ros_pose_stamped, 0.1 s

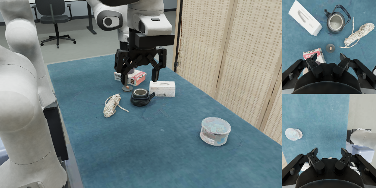R 320 -245 288, -6 3 -100, -100 -2 6, 85. L 440 202 120, 2 2 -100, -94 -33 -3, 85. Camera 105 -772 580, 33 80 -51, 93 -38 1
right_pose: {position: {x: 0.3199, y: -0.2451, z: 0.2877}, orientation: {x: 0.712, y: -0.702, z: -0.031, w: 0.011}}
right_gripper: {position: 0.0850}
left_pose: {position: {x: 0.4403, y: 0.2025, z: 0.1199}, orientation: {x: -0.814, y: 0.580, z: -0.005, w: 0.013}}
left_gripper: {position: 0.0850}

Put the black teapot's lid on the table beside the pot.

left_pose: {position: {x: 0.4298, y: 0.1998, z: 0.1376}, orientation: {x: -0.808, y: 0.589, z: -0.001, w: 0.001}}
